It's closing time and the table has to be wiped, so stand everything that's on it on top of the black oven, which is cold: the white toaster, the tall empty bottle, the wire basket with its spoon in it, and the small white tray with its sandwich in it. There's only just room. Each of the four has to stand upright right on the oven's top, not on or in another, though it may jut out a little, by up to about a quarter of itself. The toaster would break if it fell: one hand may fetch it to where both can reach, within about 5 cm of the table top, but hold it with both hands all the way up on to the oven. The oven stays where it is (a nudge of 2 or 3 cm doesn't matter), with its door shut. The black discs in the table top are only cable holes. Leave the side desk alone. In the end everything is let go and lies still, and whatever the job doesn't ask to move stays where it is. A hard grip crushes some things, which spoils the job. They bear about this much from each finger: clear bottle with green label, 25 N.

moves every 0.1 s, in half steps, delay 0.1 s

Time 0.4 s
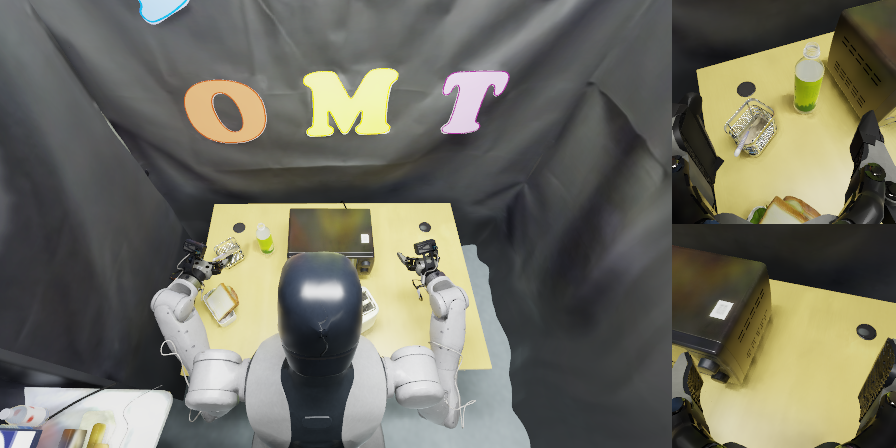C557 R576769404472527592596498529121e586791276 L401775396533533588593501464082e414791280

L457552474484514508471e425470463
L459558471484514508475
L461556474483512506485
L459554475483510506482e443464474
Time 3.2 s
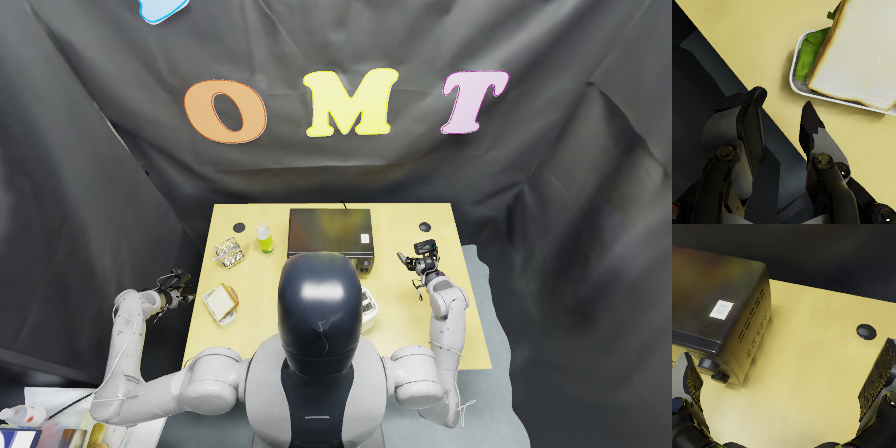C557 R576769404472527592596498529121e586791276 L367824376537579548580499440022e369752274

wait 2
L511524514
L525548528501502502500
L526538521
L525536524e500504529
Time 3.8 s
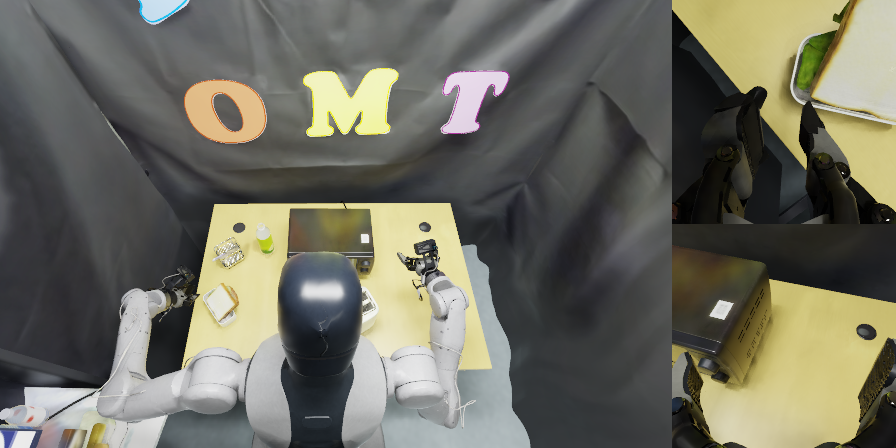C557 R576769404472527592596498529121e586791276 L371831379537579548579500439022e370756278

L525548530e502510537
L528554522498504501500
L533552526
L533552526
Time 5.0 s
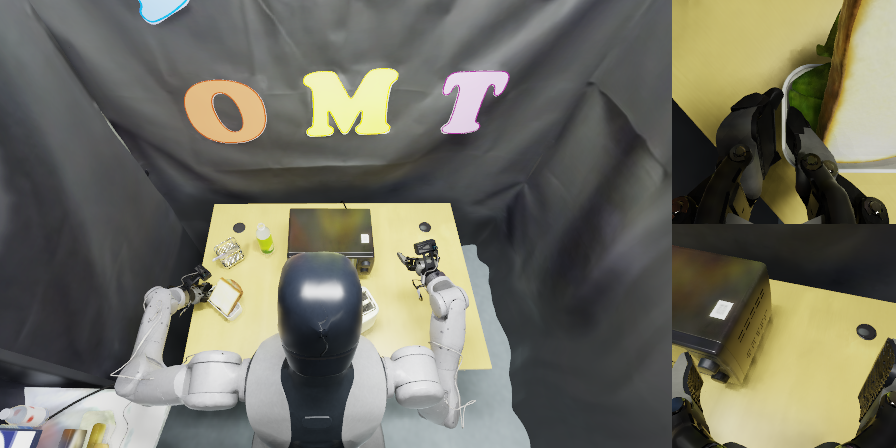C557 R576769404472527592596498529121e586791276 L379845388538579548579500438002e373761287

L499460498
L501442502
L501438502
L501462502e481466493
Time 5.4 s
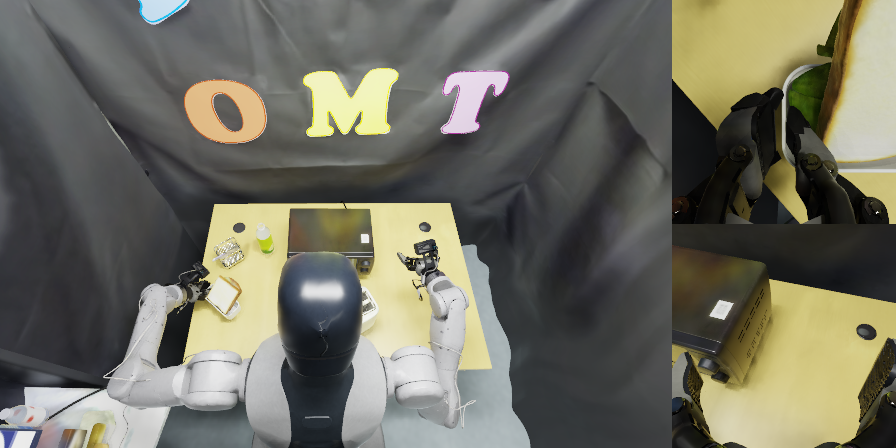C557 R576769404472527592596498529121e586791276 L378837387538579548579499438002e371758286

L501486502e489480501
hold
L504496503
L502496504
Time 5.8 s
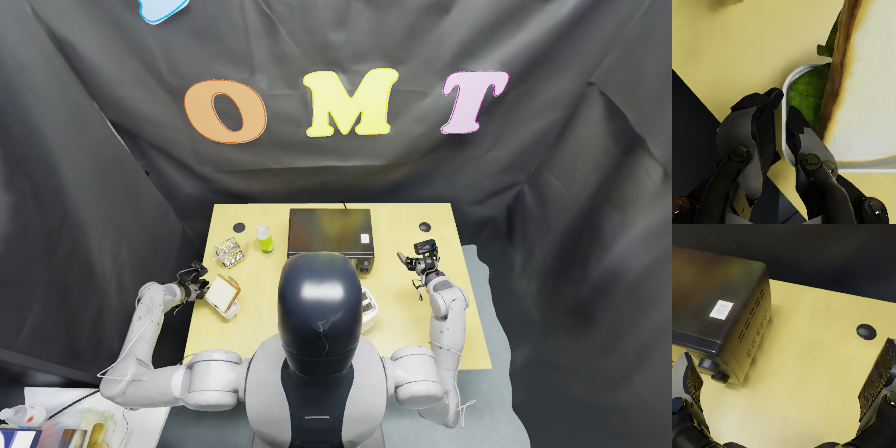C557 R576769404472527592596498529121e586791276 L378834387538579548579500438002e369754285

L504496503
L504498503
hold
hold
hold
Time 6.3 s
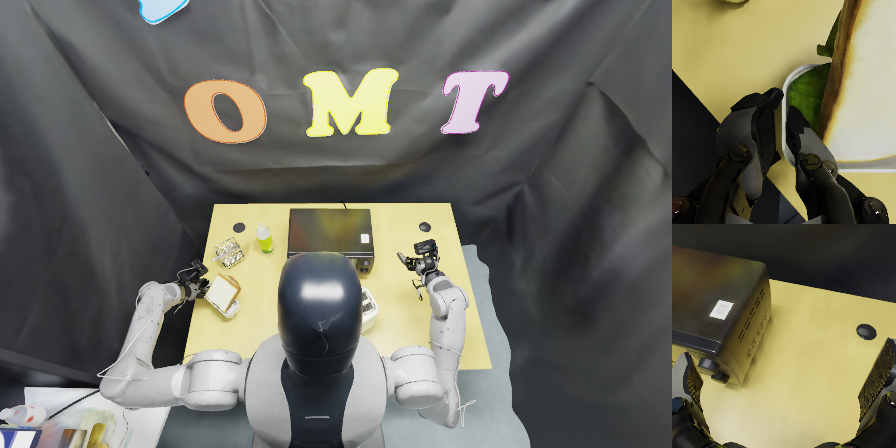C557 R576769404472527592596498529121e586791276 L379834387538579548579500438002e368753285

hold
L506476504
L512450506500498500499
L527426516
L543418519
L558416528
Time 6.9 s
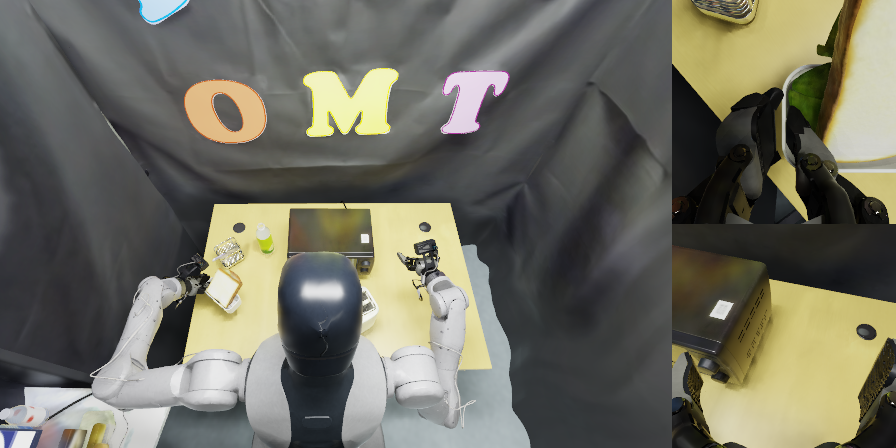C557 R576769404472527592596498529121e586791276 L383824389537579548580499440002e367749284

L559420531
L567424537
L570428540503500501499
L578432542504498498499
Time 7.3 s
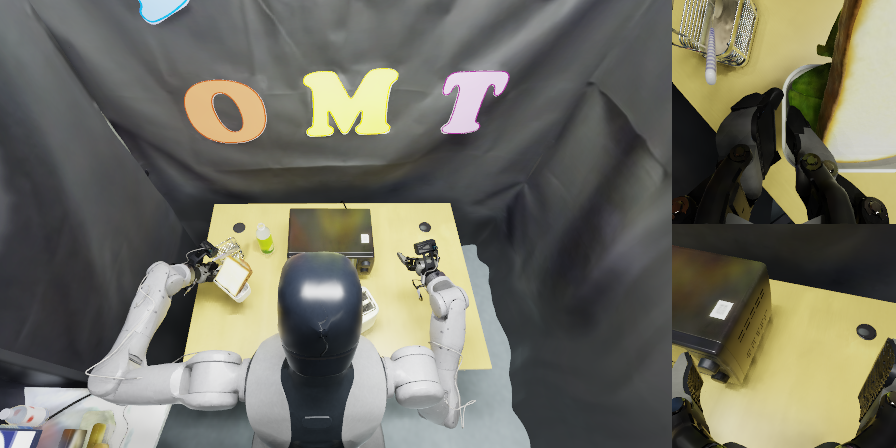C557 R576769404472527592596498529121e586791276 L394809396536580548580500440002e366746288

L582436541
L574446538502500499499
L568454536502498499499
L559462531
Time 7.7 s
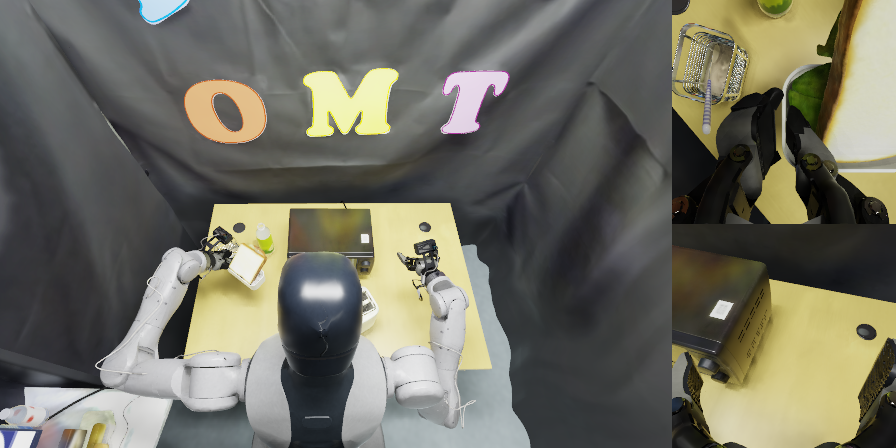C557 R576769404472527592596498529121e586791276 L410797404535580549582499442002e369752296

L559466531502498499499
L560468533
L561468530502498499499
L560472533502496499499
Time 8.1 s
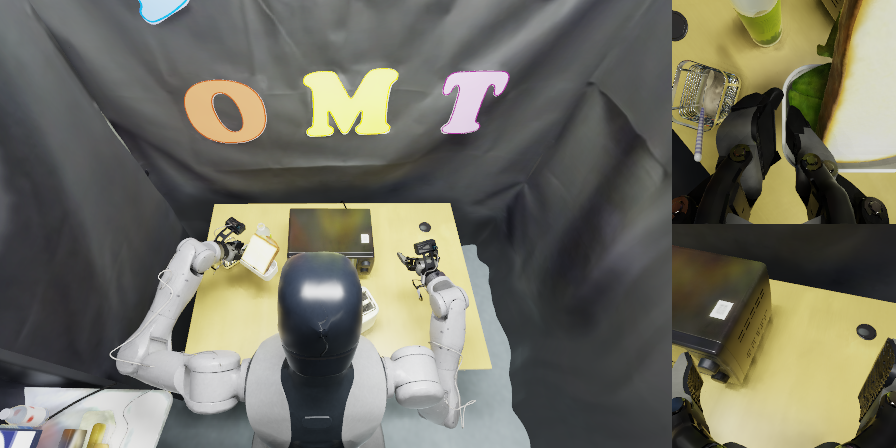C557 R576769404472527592596498529121e586791276 L420792409534580550583499444002e373756304

L563474534502496499499
L561476530502496499499
L559478531503496501499
L563480534502496499499
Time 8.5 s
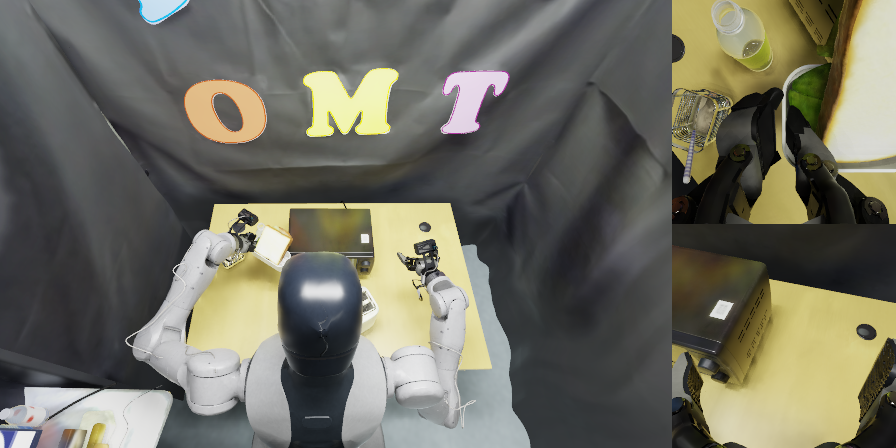C557 R576769404472527592596498529121e586791276 L433787416532579552585500448002e381759315

L562482532502496499499
L560484533500494500499e531490550
L566486535500494500499e531484551
L560486533503494501499
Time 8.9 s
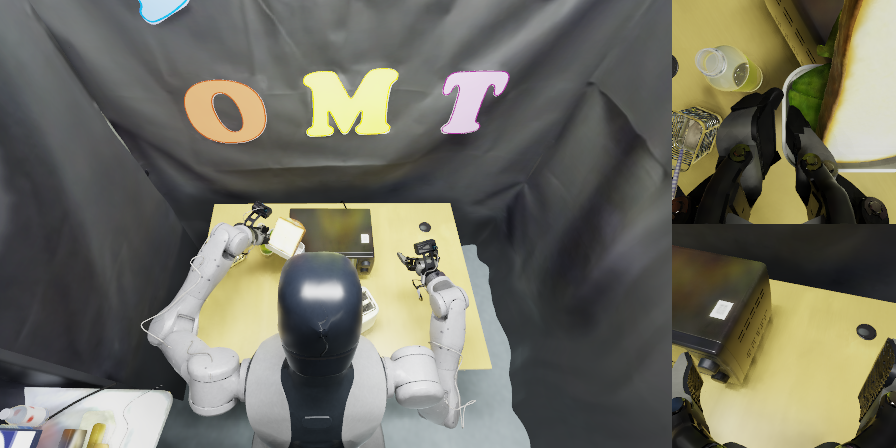C557 R576769404472527592596498529121e586791276 L445784423530579553588499452002e388760325

L562490532503494501499
L565494533500492500499
L562494532500494500499
L562494532500492500499e540480543
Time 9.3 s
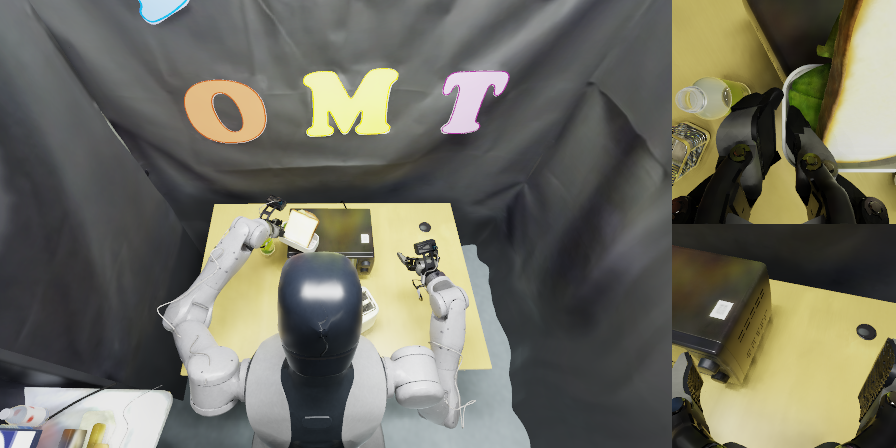C557 R576769404472527592596498529121e586791276 L458783429527579555590500456002e397758334

L563498534500490500499e543478544
L562498532501494502499
L560500533500492500499
L561502535502488499499
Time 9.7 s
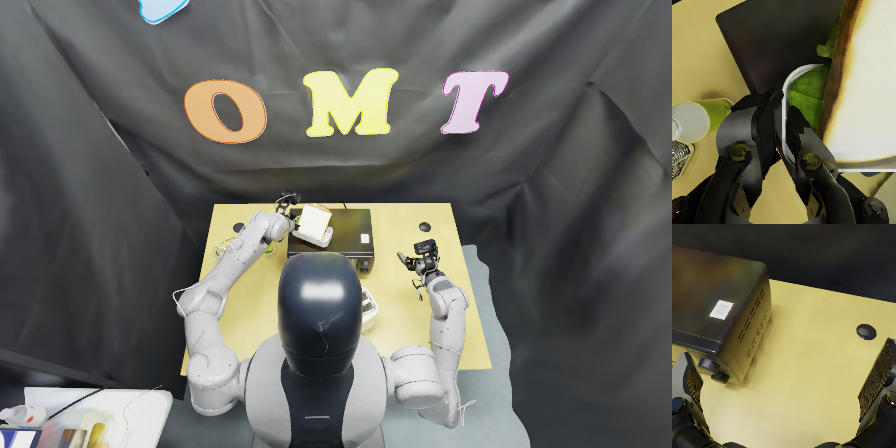C557 R576769404472527592596498529121e586791276 L468783435523579556593500462002e406756341

L560504533502490499499
L564508531500490500499
L563508534501488502499
L561508530501490502499e567476523
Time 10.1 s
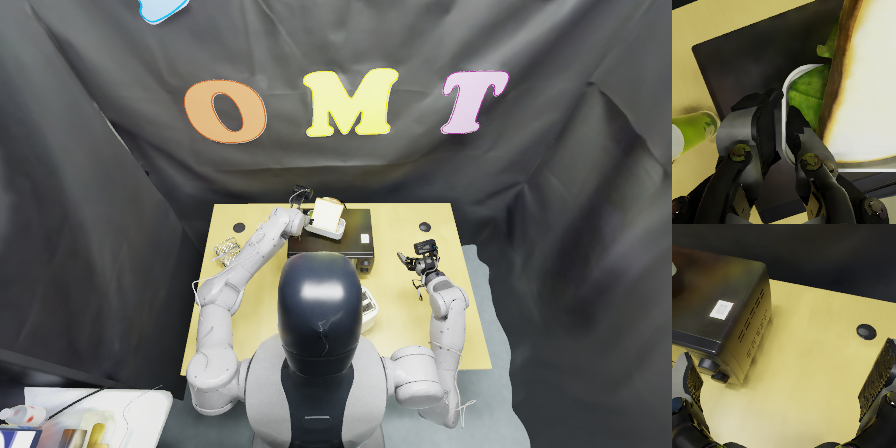C557 R576769404472527592596498529121e586791276 L482785443518579559596500471002e421753347

L559512531500488500499
L559516534500484500499
L559516530500486500499
L551516527500486500499
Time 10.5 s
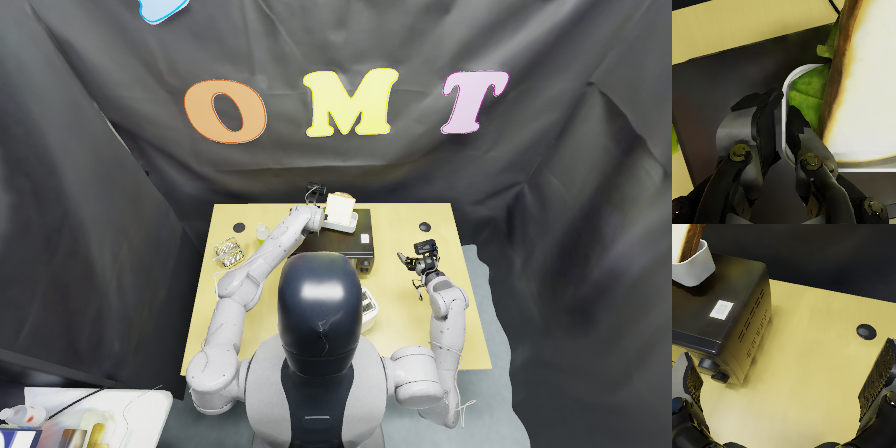C557 R576769404472527592596498529121e586791276 L492788448513579560598499480002e434749350

L540516523501486502499
L533514518501488502499
L527510514500490500499
L516504510500492500499
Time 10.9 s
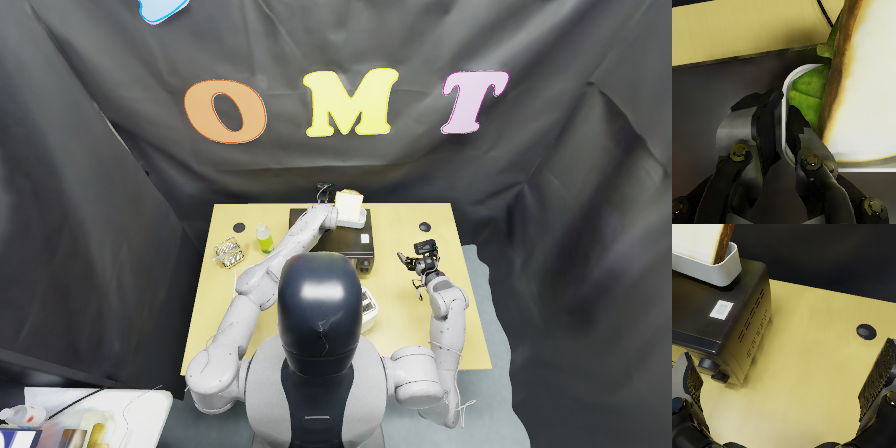C557 R576769404472527592596498529121e586791276 L501791453506579561599500489002e449744351

L506508504
L503512501
L501518502
L504518500499498498499
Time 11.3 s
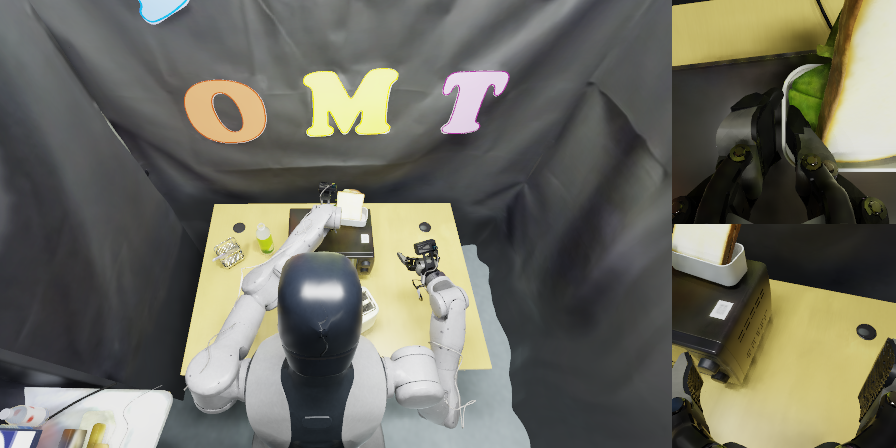C557 R576769404472527592596498529121e586791276 L501793454505579562600500491002e453743350

L504516498
L504514498500498500499
L499510498500498500515
L496506497498498501515
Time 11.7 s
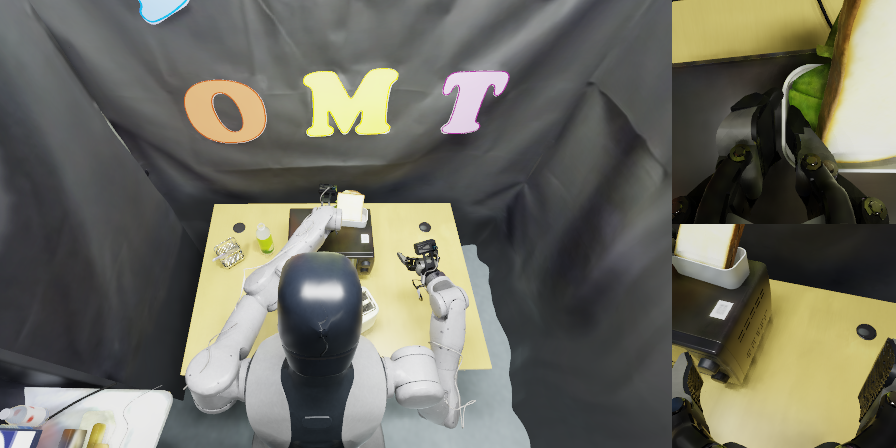C557 R576769404472527592596498529121e586791276 L502795454505579562600500493005e454743350

L496504500498500501511
hold
hold
hold
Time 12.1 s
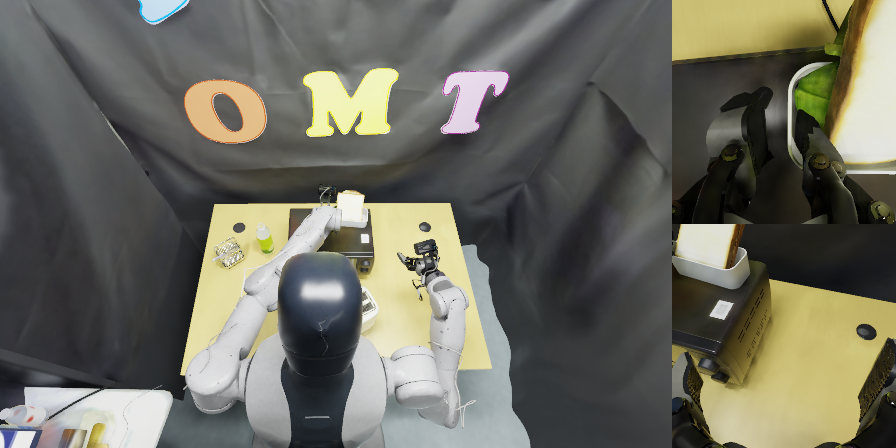C557 R576769404472527592596498529121e586791276 L501796454504579561600500493015e454743350

hold
L501478488
L500456478
L493452477504502500500
L484460476504504500500
L463470469504508500516
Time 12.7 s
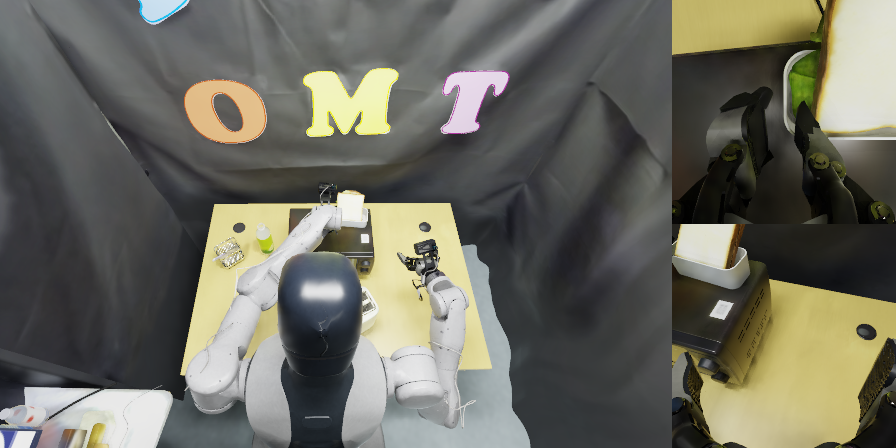C557 R576769404472527592596498529121e586791276 L501787449506579562600499492015e444746350

L448474465506512499516
L451484472506510499510
L450490471506508499517
L445490464506510499515
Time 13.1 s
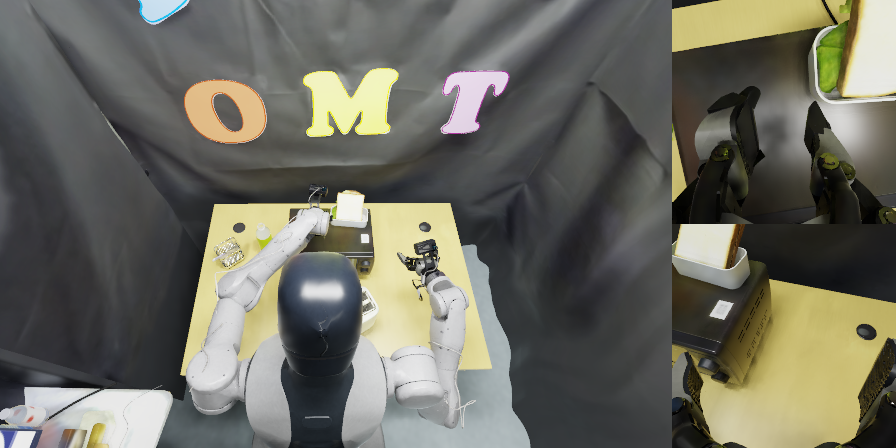C557 R576769404472527592596498529121e586791276 L493782443510576564599499485034e430751350

L440492467504510498509
L441496469505510497515
L436498469508510498515
L439502470506508499509
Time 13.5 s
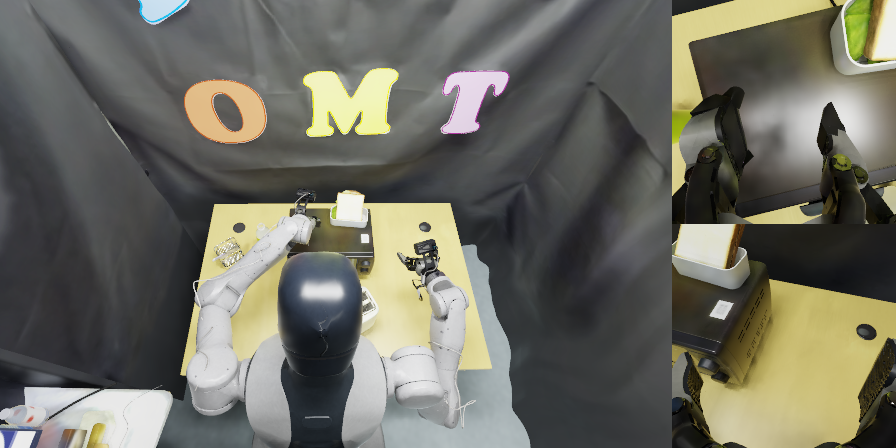C557 R576769404472527592596498529121e586791276 L481780437517573566597498477054e414755344

L437506470505508497514
L434510469505508497513
L432514475505506497508
L436516478507506497511
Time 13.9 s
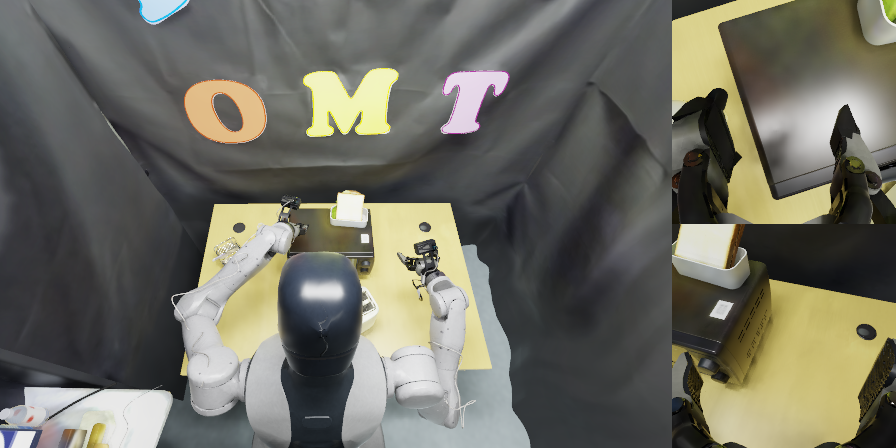C557 R576769404472527592596498529121e586791276 L468781431523569569596498470071e399760334

L431520477508506498510
L434524478506506499507
L437528479507506497510
L433532481507506497509
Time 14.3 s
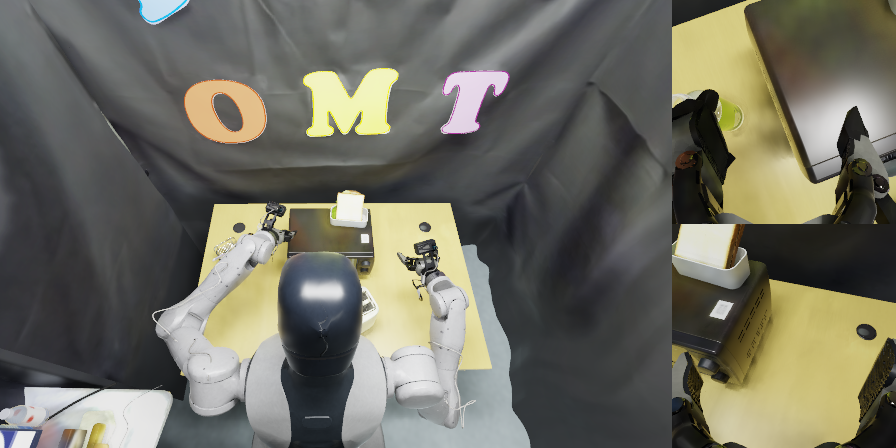C557 R576769404472527592596498529121e586791276 L456784427529563572594498465084e388762323

L436534482506504499505
L438536486508504498507e469508440
L438542487509504496506e473508440
L439544489507502497500
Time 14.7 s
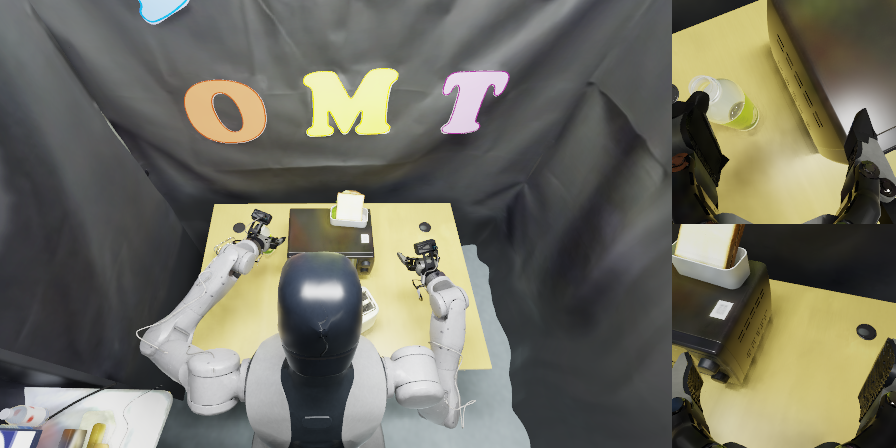C557 R576769404472527592596498529121e586791276 L444790425533557575592498461094e381762311

L438548492508502498505
L440552495510504497500
L442554495505502497500
L448552498507502497500
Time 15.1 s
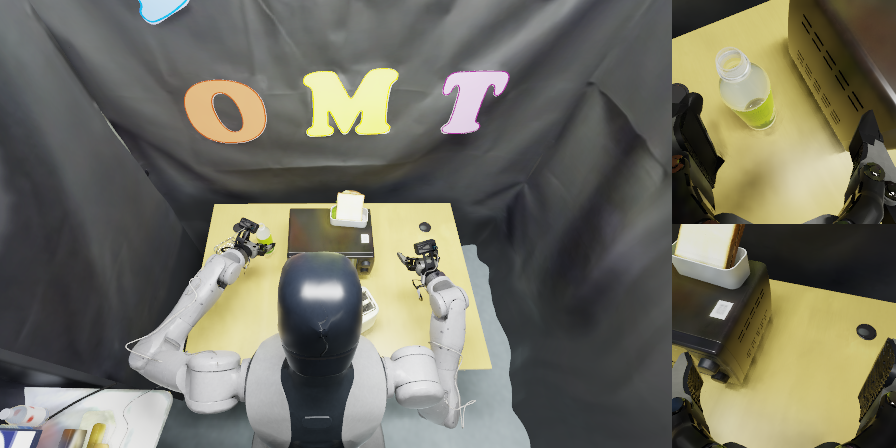C557 R576769404472527592596498529121e586791276 L434798424537551578591499458098e377762304

L458546500510502497500
L462546500506500499500
L471536500504502498500
L478528500504502498500
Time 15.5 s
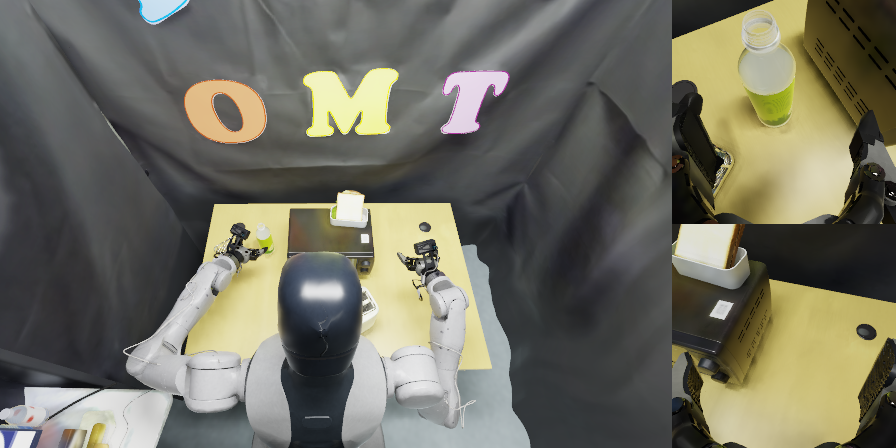C557 R576769404472527592596498529121e586791276 L426806425540545580590499456099e377763300

L485524501504502498500
L490522503504504498500
L492520502504502498500
L492518502506502499500e510514497
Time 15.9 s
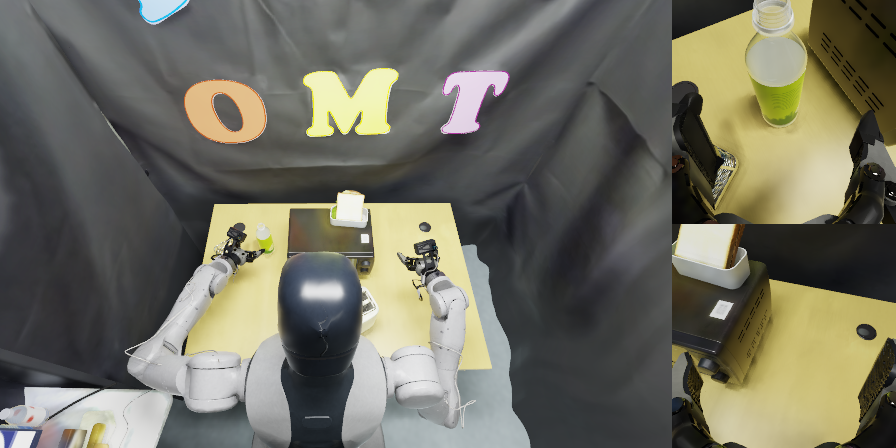C557 R576769404472527592596498529121e586791276 L424809426542541581589499454099e377764300

L495516503505504497500
L490518503504502498500
L491512504
L498508501
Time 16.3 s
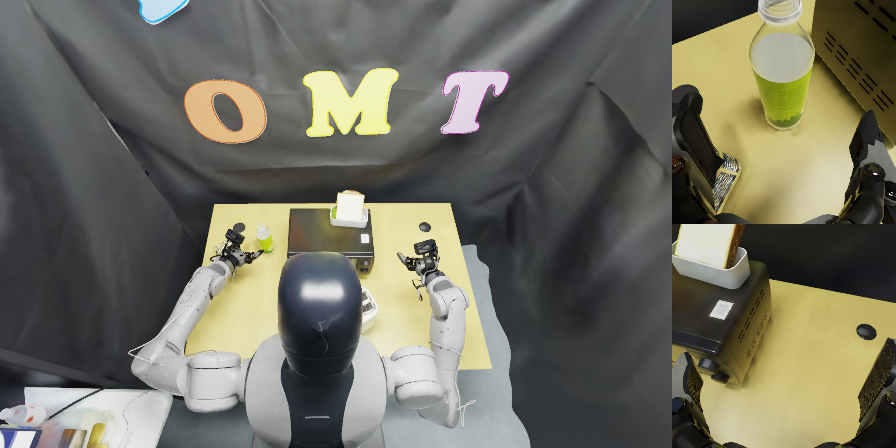C557 R576769404472527592596498529121e586791276 L422812426544538581588500453099e379766300

hold
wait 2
L513512523
L524522546
L534526557
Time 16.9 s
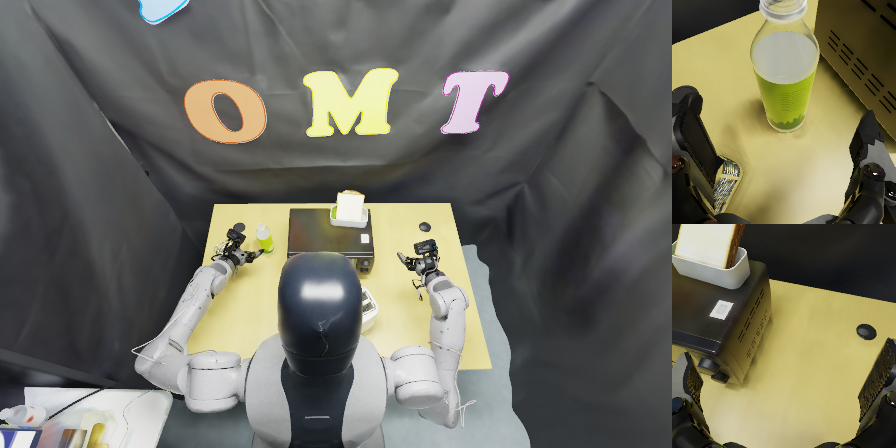C557 R576769404472527592596498529121e586791276 L425815431544538581588500452099e382768304

L533524560
L524518546
L524516546502500499495
L523518549500500500495
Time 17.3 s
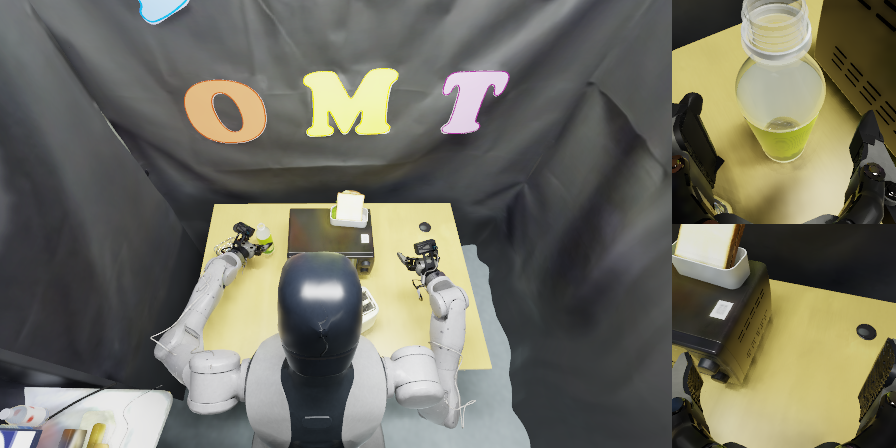C557 R576769404472527592596498529121e586791276 L430819441544538582588500453098e390772313

L521512534499500498490
L507502514500500500490
L499502503500500500490
L500502500500500500490
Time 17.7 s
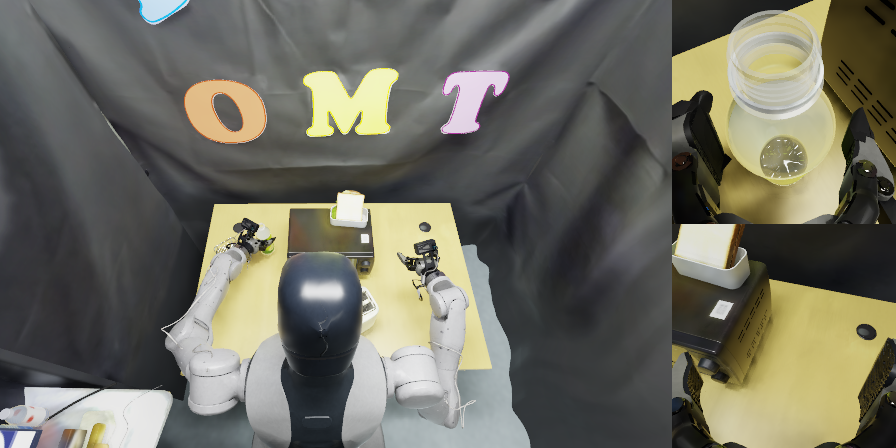C557 R576769404472527592596498529121e586791276 L433821445544538581588500452085e395772319

L500500500500500500490
L500500500500500500490
L500500500500500500490
L500500500500500500490
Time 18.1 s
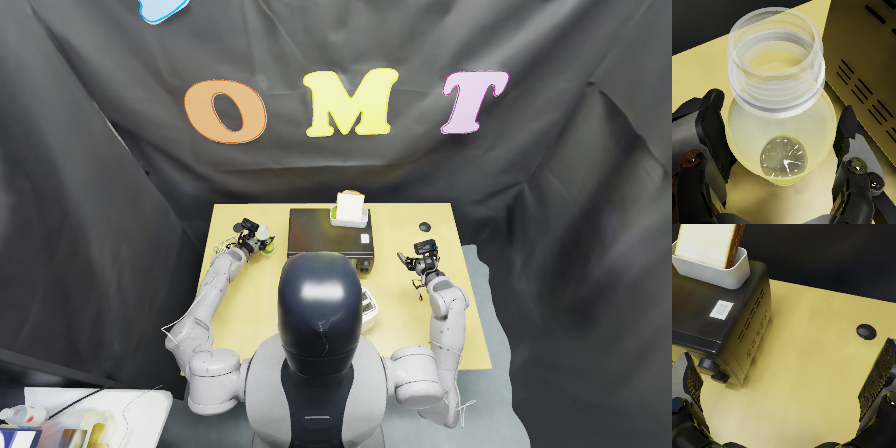C557 R576769404472527592596498529121e586791276 L433821445544538581588499452071e395772319

L500500500500500500490
L500500500500500500490
L500500500500500500495
L500500500500500500495
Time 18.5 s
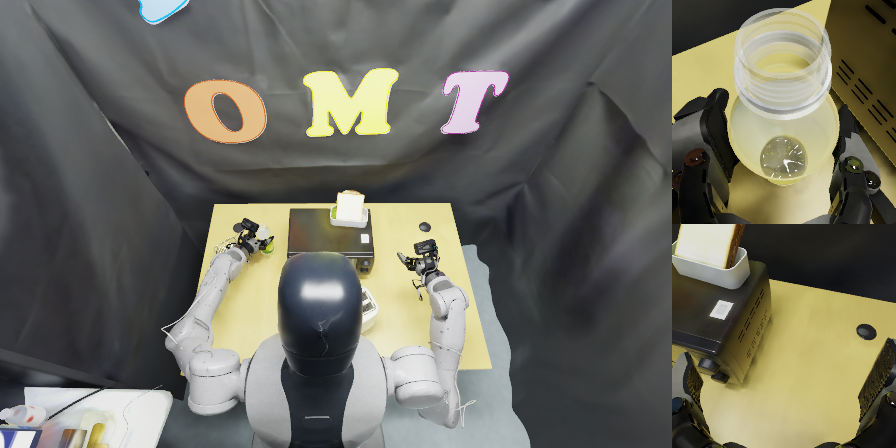C557 R576769404472527592596498529121e586791276 L433821445544538581588499452069e395772318

L500480500500500500495
L500460500500500500505
L496442502
L496440500
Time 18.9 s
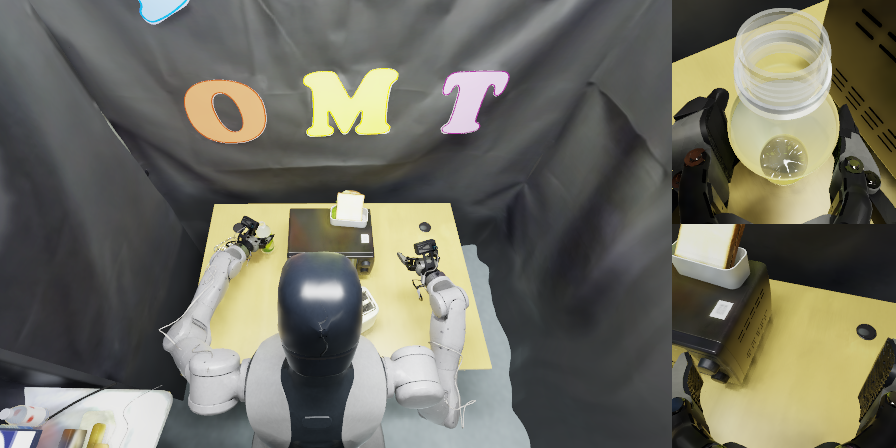C557 R576769404472527592596498529121e586791276 L433814445545538581588499452069e393771318

L497460499
L497486499e502506495
L497502499e505508496
hold
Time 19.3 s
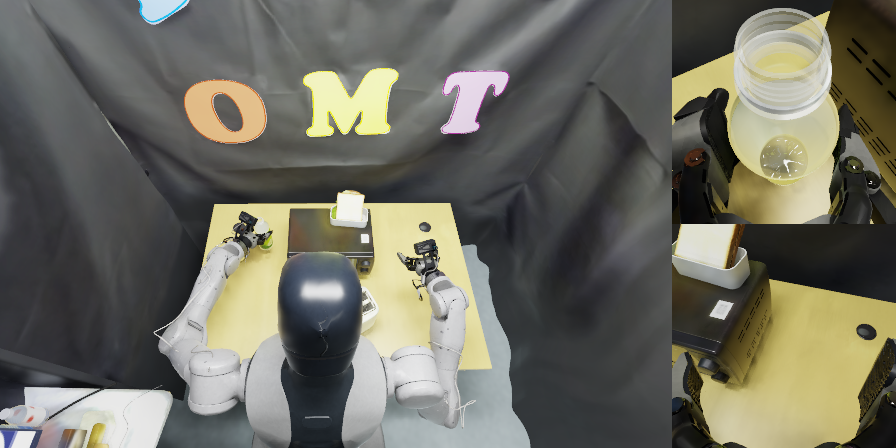C557 R576769404472527592596498529121e586791276 L433809445544538581588500452069e391770317

hold
hold
L497474499
L499448498
L500414500
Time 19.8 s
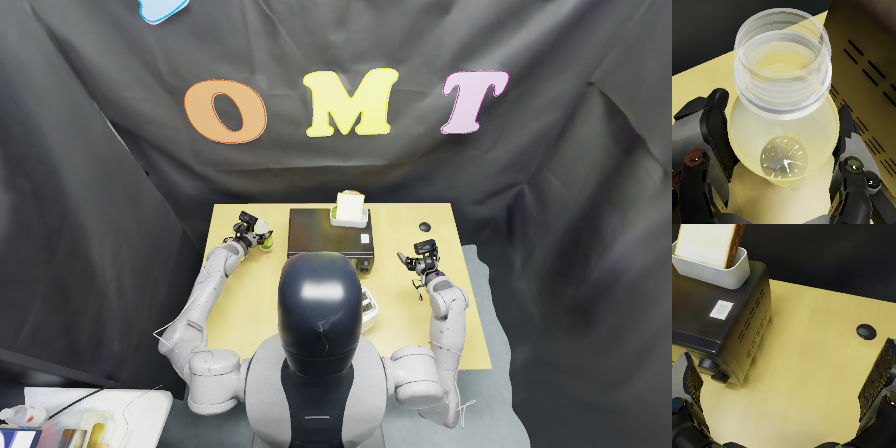C557 R576769404472527592596498529121e586791276 L433807445545538581588499452069e391770316

L504398498
L507386497
L512386492
L523392487
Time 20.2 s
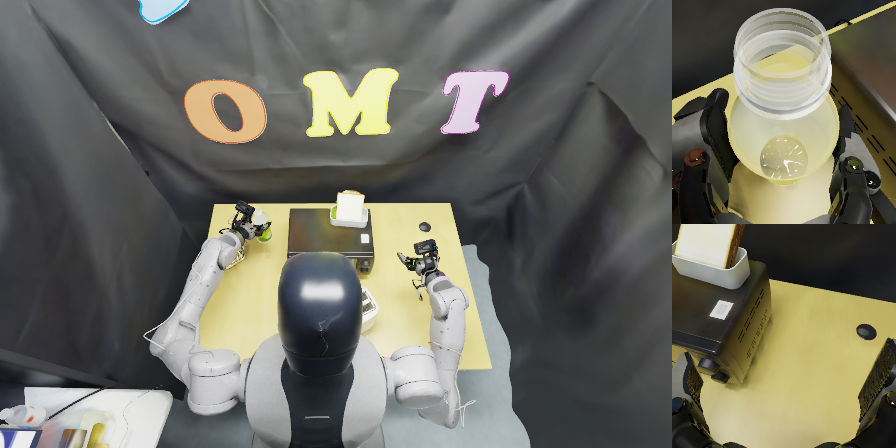C557 R576769404472527592596498529121e586791276 L435785443544539581588499452069e386766316

L530394483e498494505
L547404477e507500510
L559410476
L570434475502504499500
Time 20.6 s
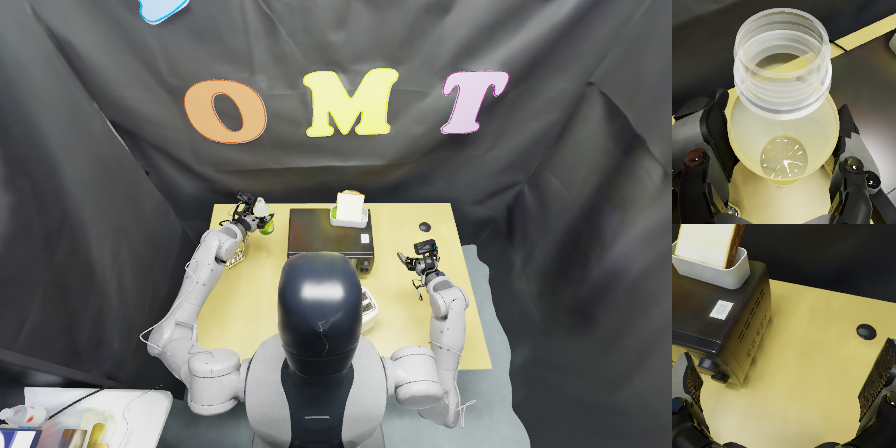C557 R576769404472527592596498529121e586791276 L443767439544539581588499453069e386765317

L569452478
L564468480
L566474481
L572480483
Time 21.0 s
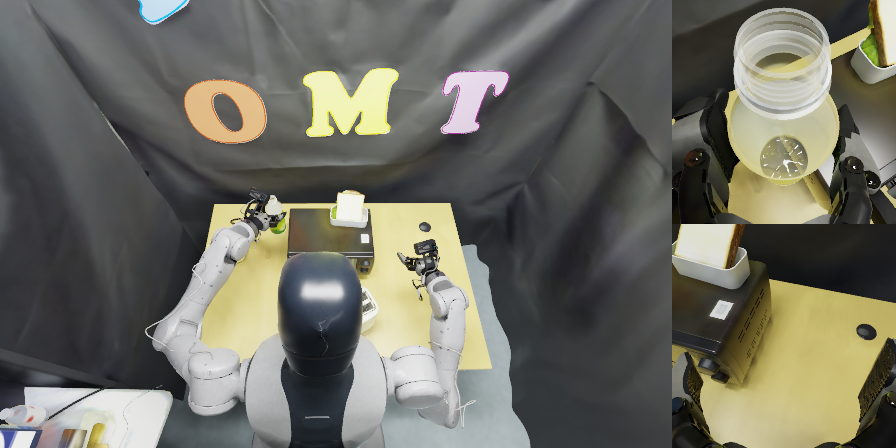C557 R576769404472527592596498529121e586791276 L455760435544538581588499452069e390765321

L572486483
L572490483e538518519
L573492485e544518521
L573494485
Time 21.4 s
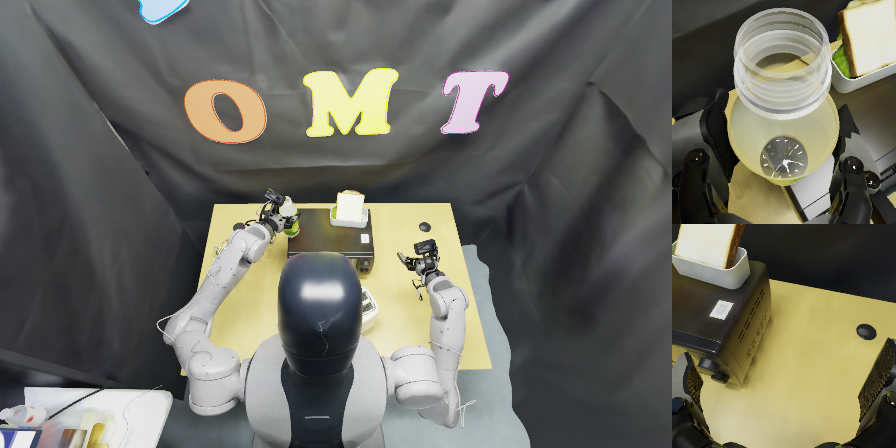C557 R576769404472527592596498529121e586791276 L469758432545538581588499452069e396767325

L572498488
L574498489
L574500489
L571502490
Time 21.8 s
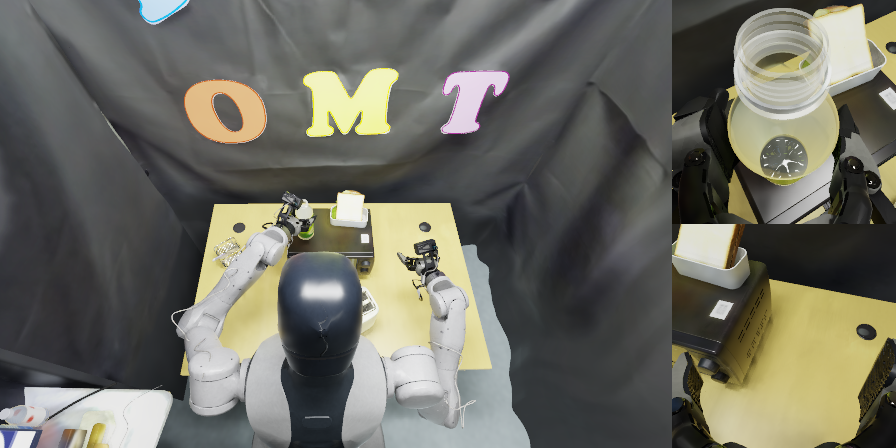C557 R576769404472527592596498529121e586791276 L482758430545538581588499452069e403769329

L572506492
L572506492
L572506492
L573506494e557510513
